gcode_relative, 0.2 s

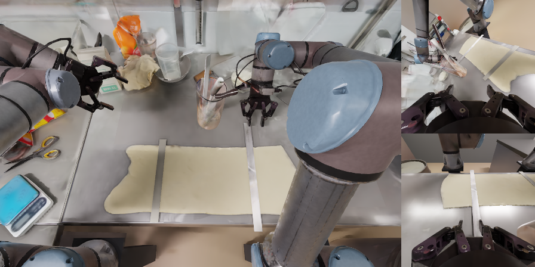R 481 -217 47, -58 1 -81, 2 100 0, 46. L 460 242 251, 5 -69 -72, -65 53 -55, 87. Camera 74 5 753, 46 -1 -89, 0 -100 1

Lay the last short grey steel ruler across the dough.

T1 G91 G1 X0.3 Y-0.1 Z-0.1 A0.0 B0.0 C0.0 S46.2
T2 G91 G1 X0.0 Y0.0 Z0.0 A0.0 B0.0 C0.0 S87.6
